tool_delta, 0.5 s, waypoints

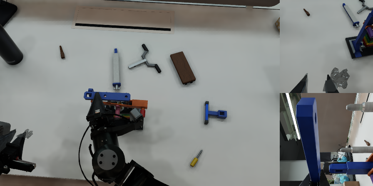R -104 556 246, -22 0 97, -1 100 0, 8. L -279 556 151, 18 58 80, 97 0 -22, 22. Camera 765, 0 91 42, 100 0 0

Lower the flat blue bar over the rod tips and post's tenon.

R500502512501501497492 L500500500500500500501
